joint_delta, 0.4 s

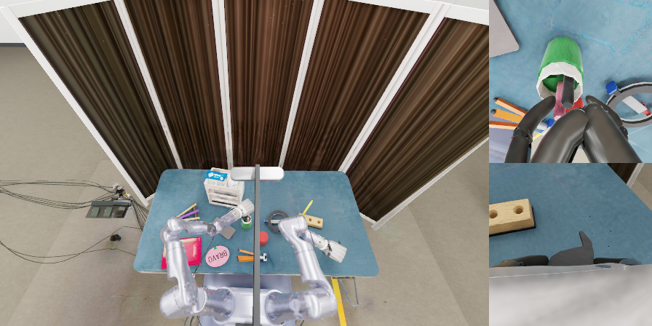R joints 101 -91 -45 -80 -49 -58 181, 290 -463 127, 60 -35 -72, -47 -88 3, 48, tips -16 92 121, -32 127 144, -31 74 86, -43 74 67, -58 71 57. L joints -69 -85 -23 -86 18 26 79, 458 15 122, -19 -17 -97, 66 -75 0, 32, tips 20 95 119, 44 118 142, 34 77 77, 47 83 63, 62 81 51. Camera -63 18 1289, 62 2 -79, 3 -100 0

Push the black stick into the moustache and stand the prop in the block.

R500500500500500500500452t500500500 L510484499511512501497468t497504492i498488495
